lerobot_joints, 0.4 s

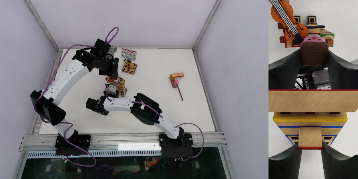R joints 71 132 99 -54 75 87, 293 61 87, 92 -30 -25, -32 -95 -1, 31. L joints -34 99 102 -60 3 -18, 325 60 239, 43 -36 -83, -33 -92 22, 42. Camera -154 -36 928, 48 -3 -88, -2 -100 2
{"right_j1.pos": 70.5, "right_j2.pos": 132.2, "right_j3.pos": 99.4, "right_j4.pos": -53.6, "right_j5.pos": 75.1, "right_j6.pos": 86.7, "right_grip.pos": 36, "left_j1.pos": -33.8, "left_j2.pos": 98.6, "left_j3.pos": 101.9, "left_j4.pos": -59.8, "left_j5.pos": 3.4, "left_j6.pos": -18.2, "left_grip.pos": 48}

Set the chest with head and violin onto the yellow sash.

{"right_j1.pos": 70.5, "right_j2.pos": 132.2, "right_j3.pos": 99.4, "right_j4.pos": -53.6, "right_j5.pos": 75.1, "right_j6.pos": 86.7, "right_grip.pos": 0, "left_j1.pos": -33.9, "left_j2.pos": 98.2, "left_j3.pos": 100.3, "left_j4.pos": -58.6, "left_j5.pos": 3.0, "left_j6.pos": -18.5, "left_grip.pos": 0}
